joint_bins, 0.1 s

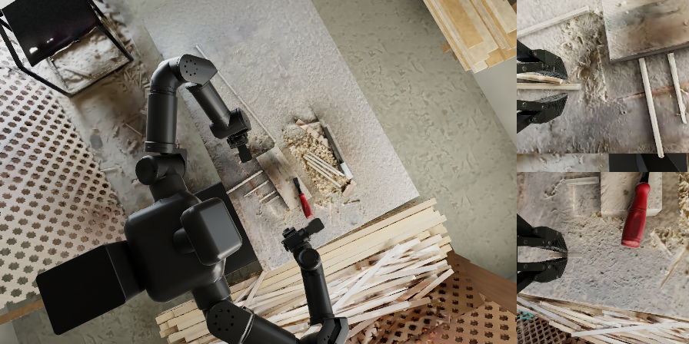R joints -81 -53 113 -118 -144 22 -62, 295 -167 60, 0 0 -100, 12 -99 0, 10. L joints 60 121 19 -133 39 44 -16, 268 314 43, 0 0 -100, -100 6 0, 27. Camera 211 -18 1404, 6 13 -99, 91 -42 0

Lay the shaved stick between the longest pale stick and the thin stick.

128 128 128 128 128 128 128 0 129 128 128 128 128 128 128 74
